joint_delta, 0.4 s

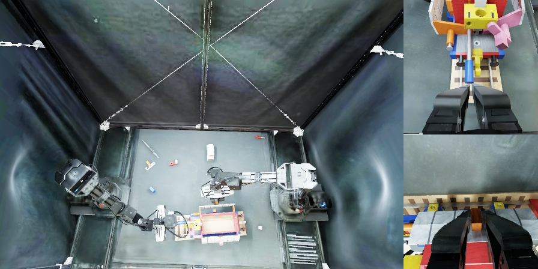R joints -5 14 14 15 66 73, -24 -80 91, -24 -3 -97, 10 -100 1, 11. L joints -33 -2 48 74 24 -103, -127 113 80, 4 -67 -74, -100 -8 1, 0. Camera -229 15 1235, 45 -1 -89, 2 -100 2

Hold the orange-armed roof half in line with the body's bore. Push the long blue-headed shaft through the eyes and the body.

R500500500500500500489 L522520478493491519500
